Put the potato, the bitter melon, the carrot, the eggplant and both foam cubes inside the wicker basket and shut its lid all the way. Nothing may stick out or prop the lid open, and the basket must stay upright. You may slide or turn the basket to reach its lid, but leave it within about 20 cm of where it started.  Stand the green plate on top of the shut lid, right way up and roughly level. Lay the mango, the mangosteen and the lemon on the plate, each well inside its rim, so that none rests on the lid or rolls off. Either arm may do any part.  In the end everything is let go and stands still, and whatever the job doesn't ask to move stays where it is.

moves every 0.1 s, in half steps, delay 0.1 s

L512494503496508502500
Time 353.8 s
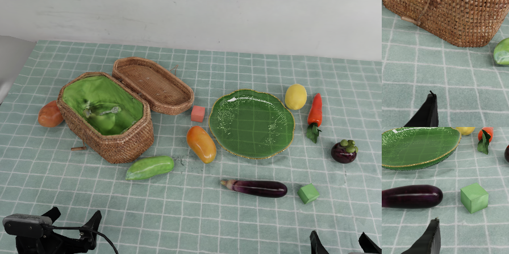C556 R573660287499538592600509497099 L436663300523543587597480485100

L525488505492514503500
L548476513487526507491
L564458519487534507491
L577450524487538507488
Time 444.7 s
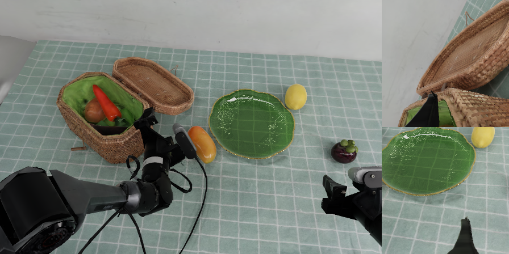C556 R573637306494557582600502505056 L478662358497526597536591477098

R527520469496510498500 L504500540512498517500
R527520469496512498500 L502502538512498517500
R523520473496510498500 L502500534511498513500
R514518480496506500500 L501494524511500509500
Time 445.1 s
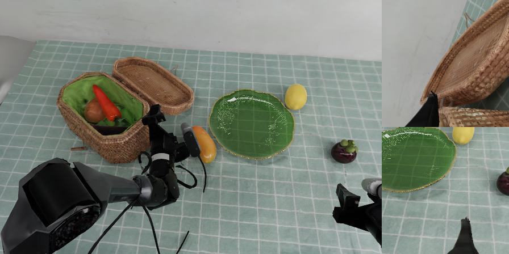C556 R578638302501556583600501498056 L479665363494523597526594479098

R510516485494504501500 L500490520509500507500
R508516485494504501500 L500488518509500505500
R508516485496504500500 L500490520509498505500
R508516485496504500500 L498490520509498505500
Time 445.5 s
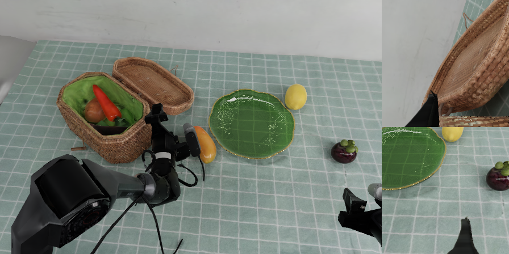C556 R580639301505556582600500494056 L479667365494521597522596480098

R508516485496504500500 L498490518509498505500
R504514485 L498488516508500503500
R501514490 L499486512508500501500
R495514494 L499482510508498499500
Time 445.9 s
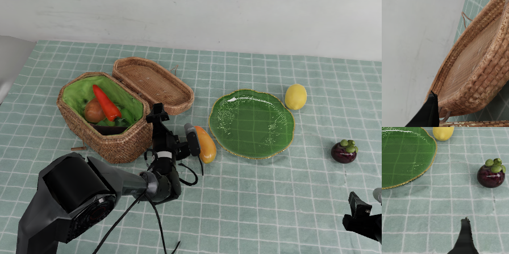C556 R582639299508556582600499491056 L479669367494521598519596481099

R494512497 L499480508508498499500
R494512497 L499480508508498497500
R494512497 L499480508508498497500
R494510497 L499480506508498497500
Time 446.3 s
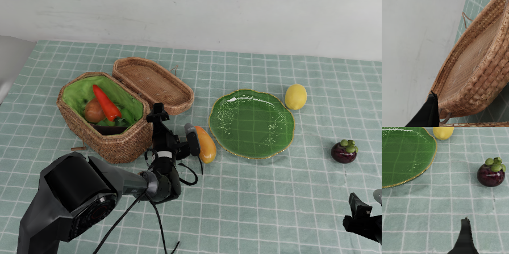C556 R582640299507557582600499492056 L479668367493520598519597482099

R496508498 L499484506506498497500
R498504498 L498490504
L500494502
hold
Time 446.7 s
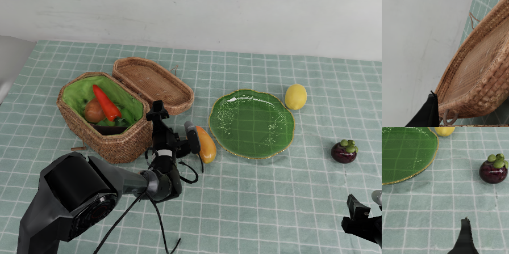C556 R582641298507558581600499492056 L479667368493518598519597484099

hold
hold
L503500524502500498500
L503500548502498496500
L504506570503496492500
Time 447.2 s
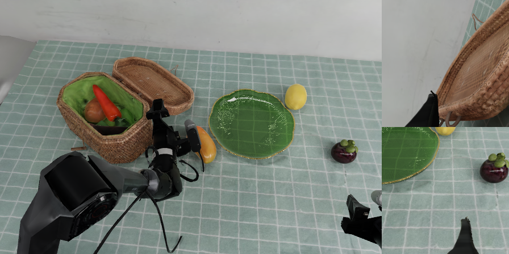C556 R582641298506558581600499493056 L479666370492516598521597486099

L506514578501496488500
L512516575504494483500
L516514571508492477500
L522498558511490471500
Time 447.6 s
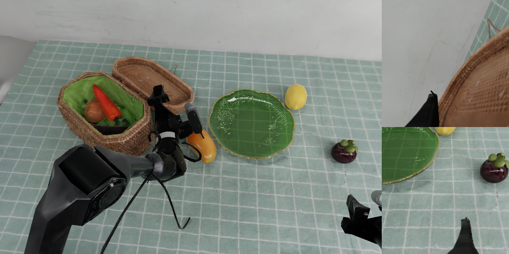C556 R582641298506558581600499493056 L479666383489513599529595491099

L527482545512490466500
L530468533514488464500
L531462525514488462500
L528456517514486462500
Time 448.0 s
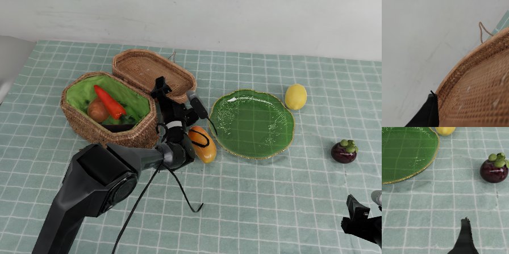C556 R582641298506558581600499493056 L482665392483508598546589501099

L525448511514488460500
L523442508514488460500
L521438506514490458500
L517436506512490459500
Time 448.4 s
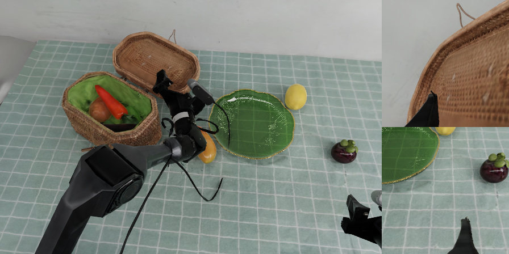C556 R582641298506558581600499493056 L485659395477506597562578510099

L513434509512490459500
L507432505510492459500
L502432502507494457500
L495436492503494453500
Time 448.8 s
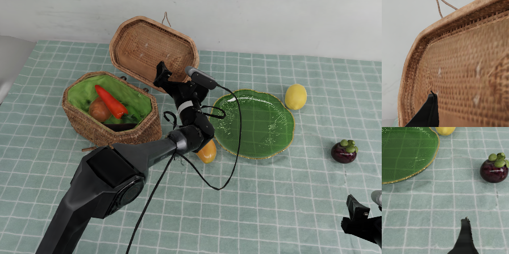C556 R582641298506558581600499493056 L486651397472507596575563518099

L489438487501494450500
L486430481503498453500
L486422479507502457500
L479430472508502461500
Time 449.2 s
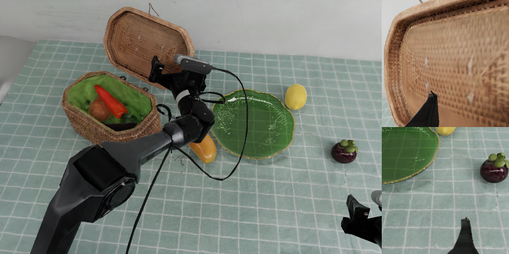C556 R582641298506558581600499493056 L484640395472511595588543521099

L472444467506502459500
L465460459502502460500
L461470454500502460500
L454480449500502460500
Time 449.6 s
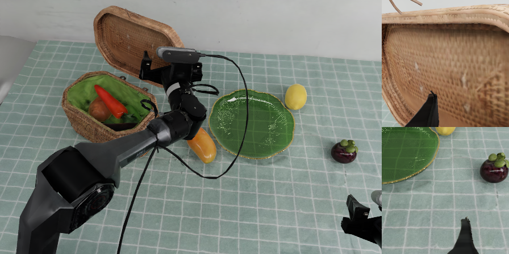C556 R582641298506558581600499493056 L480631388475514596595522522099

L450488445499504458500
L445496441499504458500
L443502442500504460500
L444510444502506462500
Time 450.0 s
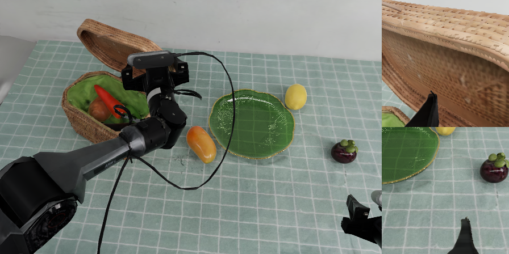C556 R582641298506558581600499493056 L472628379480518596598498521099

L446518445502506462500
L460532444500508462500
L472540443498508462500
L483550439498508464500
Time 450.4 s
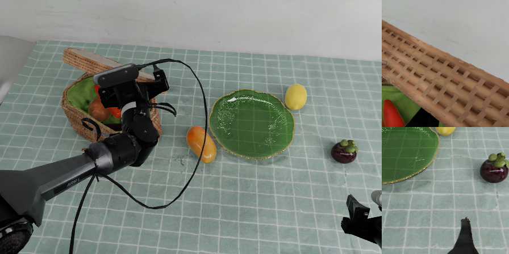C556 R582641298506558581600499493056 L462630370484520597595476521099

L489558437498506466500
L495564434499506470500
L501564432499506474500
L501560432500504478500
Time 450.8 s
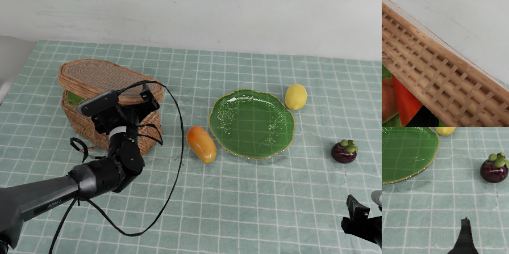C556 R582641298506558581600499493056 L459640360489523597589458520099

L499556434500502480500
L499538452500502486500
L499520454499502490500
L499506452499502492500
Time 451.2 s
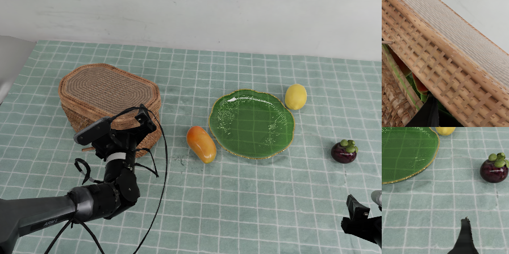C556 R582641298506558581600499493056 L459647352491524597584450520099

L499502450499502492500
L495504456497500494500
L494508462498500496500
L495512468496500498500
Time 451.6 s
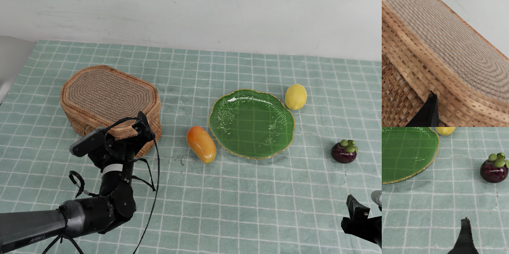C556 R582641298506558581600499493056 L459645345494523597581445519099

L495514470496498498500
L495514472
L493514473494498499500
L493514475494500499500
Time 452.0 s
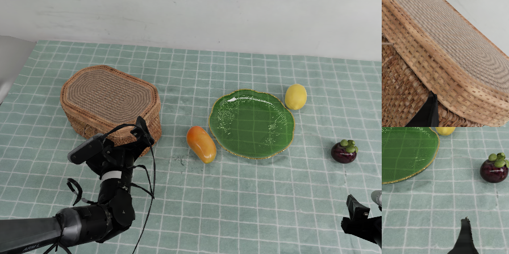C556 R582641298506558581600499493056 L459645342494524597580443519099

L494512479
L496514482
L495512488
L495512490
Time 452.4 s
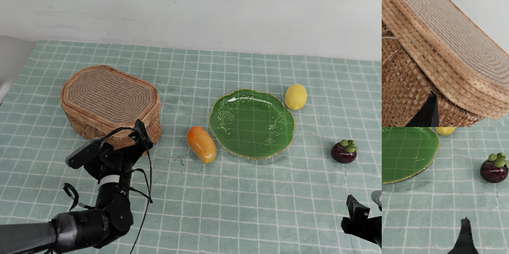C556 R582641298506558581600499493056 L459645340494524597579441520099

L495512492
L495514492496500504500
L497510492
L498506496
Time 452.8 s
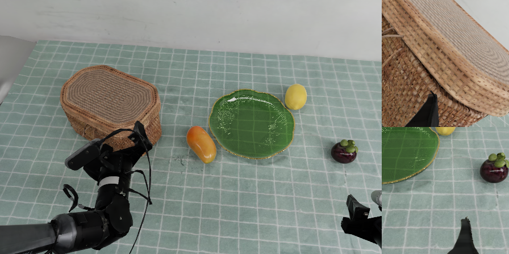C556 R582641298506558581600499493056 L459646339494525597579442520099

L500504498
hold
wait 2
L509502493498506504494
L519504486497514508494
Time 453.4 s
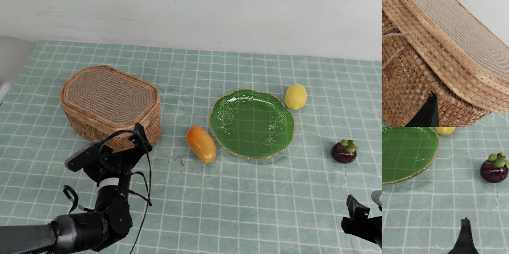C556 R582641298506558581600499493056 L459647338494526596580443520097

L534506476498526514487
L545510469496536519489
L557512468496542521485
L563512469494546523490
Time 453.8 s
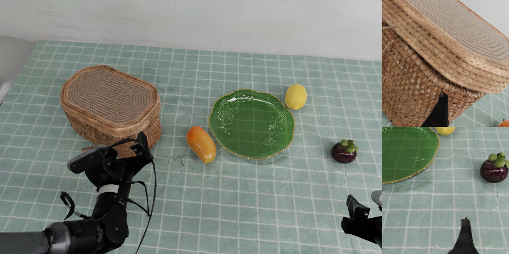C556 R582641298506558581600499493056 L463648334506527596587451509079

L564512475496546523486
L564512479497546525490
L563512485497546525487
L559512490497546525491
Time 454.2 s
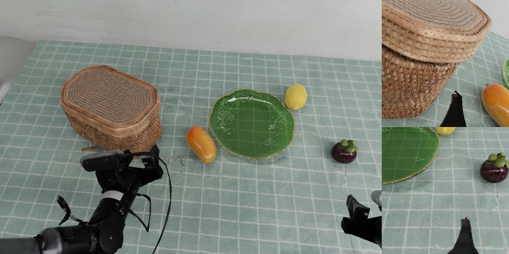C556 R582641298506558581600499493056 L472650331522531592592461491064

L558512496497546525487
L559510502497546525491
L559506508499544524488
L560504512499544524491
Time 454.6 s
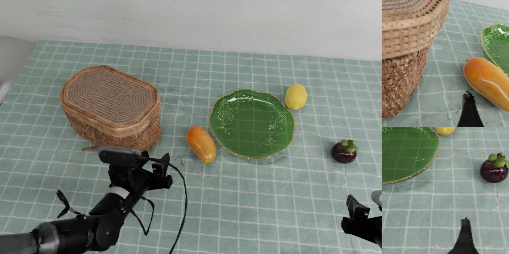C556 R582641298506558581600499493056 L481653330541538583591475466046

L558506514499544526487
L556508516497546526491
L554510516497542528493
L552510517497538530500
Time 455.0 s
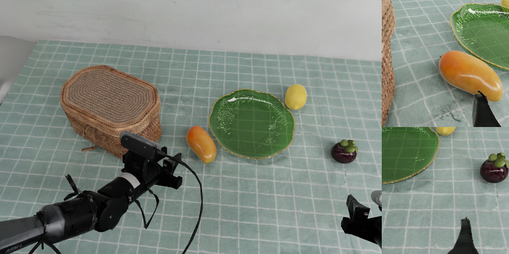C556 R582641298506558581600499493056 L488654332553544572584486447033

L550510519499534532500
L551510521500530534500
L540508518499522532500
L532506517497516528500
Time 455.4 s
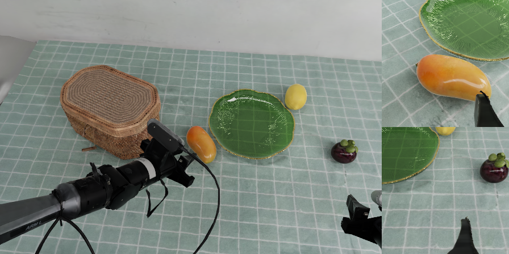C556 R582641298506558581600499493056 L497656334558554561572500431031

L527506511497512526500
L529506509497514525500
L539508508499520530500
L551508509502524534500
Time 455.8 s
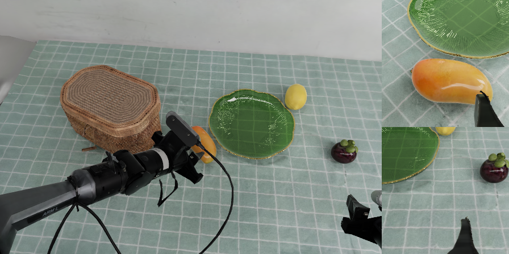C556 R582641298506558581600499493056 L502657336554564555564511424031

L559512506504522540500
L563512503506518542500
L561514504513514545500
L559512506517510544500
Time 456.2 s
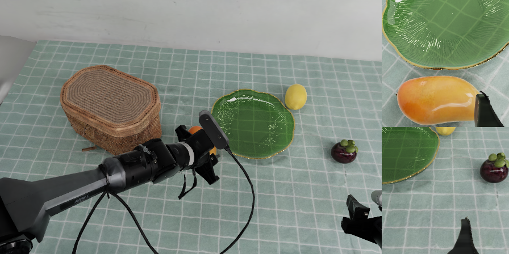C556 R582641298506558581600499493056 L512659335547572550551524417031

L559514504519508544500
L559512504519506544500
L559512502519506544500
L558512500519506544500
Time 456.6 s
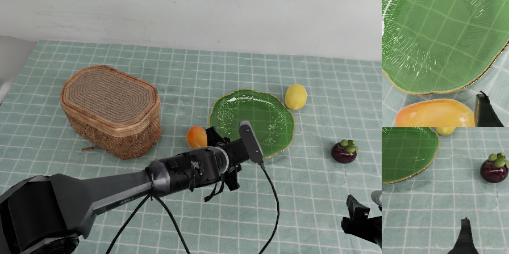C556 R582641298506558581600499493056 L525663334531578555533545417031

L554512500519506544500
L546510499518504540500
L532504501515502531500
L525502503515502527500
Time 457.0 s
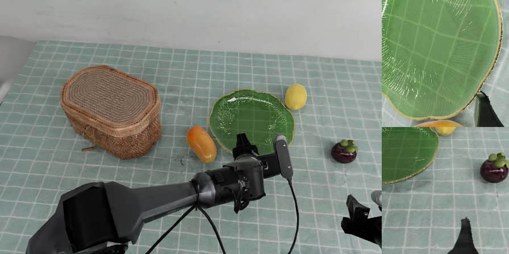C556 R582641298506558581600499493056 L535667333518578560517557420031

L521498504513500523500
L519496504512500519500
L515496504510500517500
L511496505509500513500
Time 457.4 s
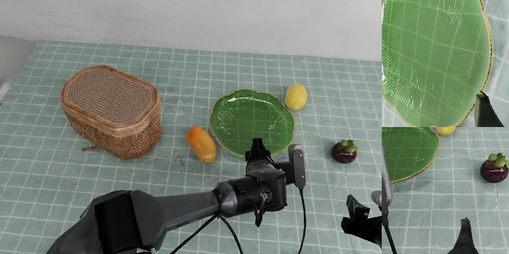C556 R582641298506558581600499493056 L539668332511577563508563423031

L505494506507498509500
L505492506507496509500
L507492505509498509500
L508492503509498511500
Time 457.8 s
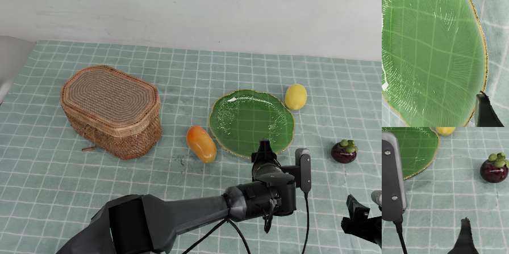C556 R582641298506558581600500493056 L541669332509575565504565424031

L504492504507498509500
L498490504505496506500
L495490507504496504500
L495488509504496502500
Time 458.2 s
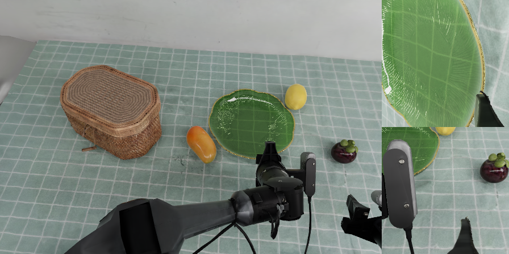C556 R582641298506558581600500493056 L543669331507575566501566425031

L495488509504496502500
L495488507504496500500
L495490507
L496494504
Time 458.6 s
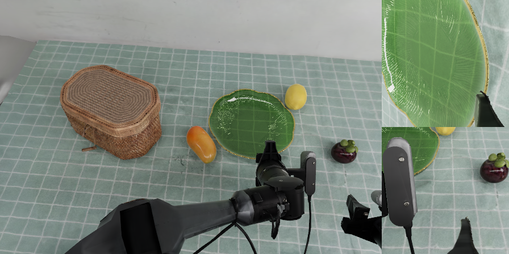C556 R582641298506558581600500493056 L542669332506574567501567426031

L496496502
L498496500
hold
hold
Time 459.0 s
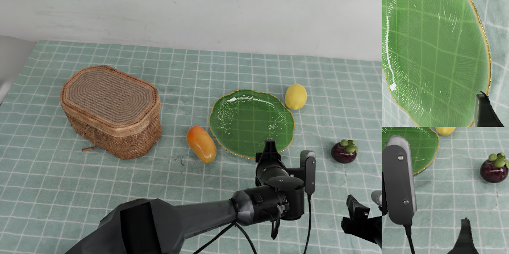C556 R582641298506558581600500493056 L542668332506574567502568426031

L495510513500498502500
L490522523
L488536538499500506500
L489548543499500508500
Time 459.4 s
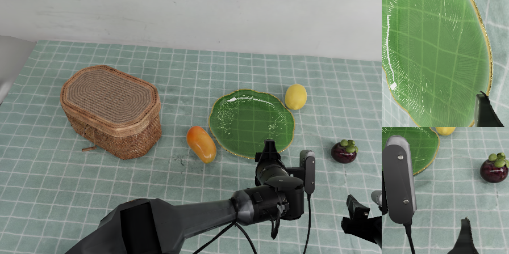C556 R582641298506558581600500493056 L541669334505573568502568426031

L494544537499502506500
L501538532
L507528527500504500500
L509526525
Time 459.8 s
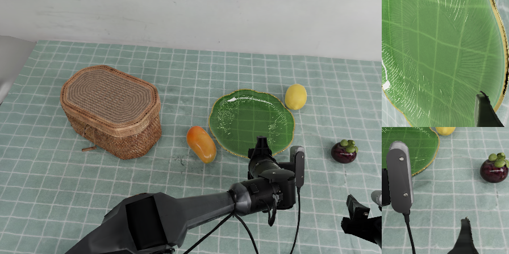C556 R582641298506558581600500493056 L539676340501574567501567426031

L507526523
L506520517
L506516517
L508514517
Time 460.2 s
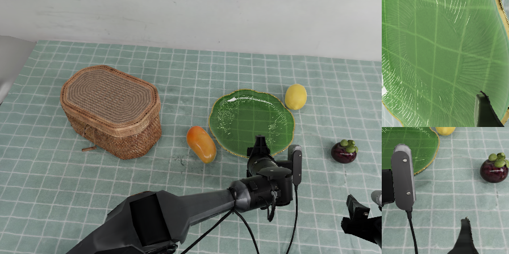C556 R582641298506558581600500493056 L539678342501574567501567426031

L508516517
L506520517
L506520517
L506514515500502500469
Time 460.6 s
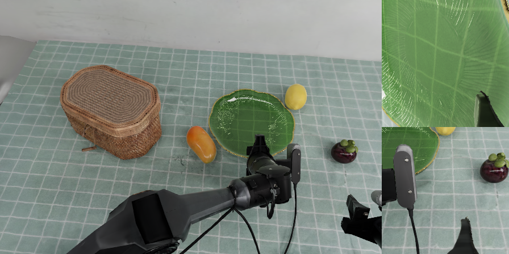C556 R582641298506558581600500493056 L539680344501574567501567426031

L505510512500502500469
L505506508500502500484
L505502506500502500494
L505494506500502498495
